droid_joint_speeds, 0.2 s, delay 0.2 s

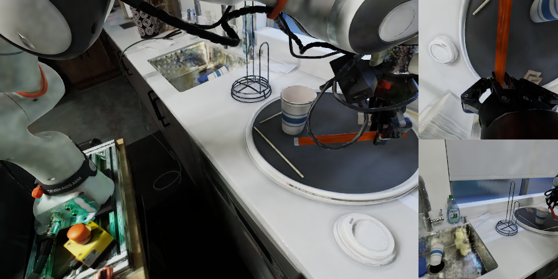R joints -39 44 22 -76 -21 124 23, 702 -310 102, 9 -8 -99, 60 80 -1, 25. Camera 271 -492 464, 19 71 -68, 91 -39 -16

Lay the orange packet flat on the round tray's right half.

[0.06, 0.21, -0.01, 0.30, 0.01, -0.19, -0.07, 1.00]
